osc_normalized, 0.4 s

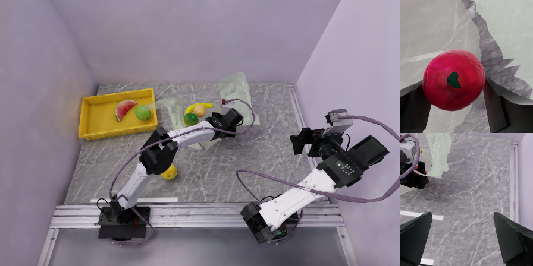R 187 -351 345, 94 14 -31, 16 -99 2, 84. L 390 -117 67, 70 -15 -69, -19 -98 2, 64. Camera -177 8 952, 52 -1 -85, -1 -100 1

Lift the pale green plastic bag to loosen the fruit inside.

[0.001, 0.002, 0.001, -0.002, -0.001, 0.003, -0.97, -0.009, 0.010, -0.062, 0.016, 0.015, 0.008, -0.22]
